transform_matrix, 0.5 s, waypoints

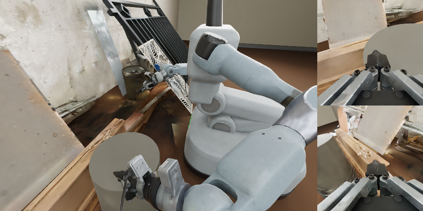R 400 41 404, 47 83 -30, 83 -53 -15, 0. L 210 610 434, 90 -22 -37, -29 -94 -15, 0. Camera 0 819 860, 26 -80 -55, -95 -31 0
right matrix: 0.288 0.834 0.470 0.400 0.181 -0.530 0.829 0.041 0.940 -0.153 -0.304 0.404; gripper: 0.000
left matrix: 0.320 -0.293 0.901 0.210 -0.243 -0.944 -0.221 0.610 0.916 -0.148 -0.373 0.434; gripper: 0.000

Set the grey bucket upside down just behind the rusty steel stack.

right matrix: 0.106 0.959 0.264 0.376 0.188 -0.280 0.941 0.157 0.976 -0.050 -0.210 0.359
left matrix: 0.260 -0.282 0.924 0.163 -0.250 -0.943 -0.217 0.667 0.932 -0.175 -0.316 0.350
